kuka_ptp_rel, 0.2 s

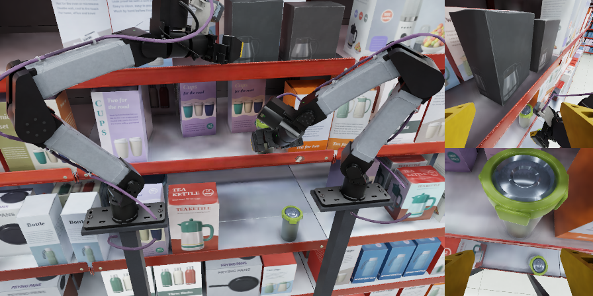R joints 63 70 28 -18 39 46, 206 -131 67, 74 6 -67, 11 -99 3, 93. L joints -60 55 63 -18 -8 -1, 188 31 386, 61 -77 -16, -78 -62 0, 92. Camera -638 152 607, 83 -12 -54, -14 -99 1

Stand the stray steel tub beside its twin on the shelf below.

R: PTP_REL {A1 -3.26, A2 3.37, A3 1.78, A4 1.78, A5 -0.07, A6 -0.44}
L: GRIP(93.0)
